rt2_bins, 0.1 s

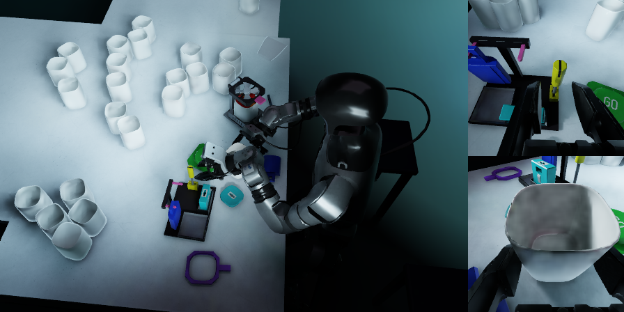R 285 -57 43, 33 84 -42, 93 -37 0, 72. L 366 70 114, 83 22 -51, 26 -97 0, 36. Camera 58 608 1090, 20 -53 -83, -94 -35 0

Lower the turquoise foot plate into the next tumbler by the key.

0 128 128 128 128 128 128 65 128 128 128 128 128 128 141
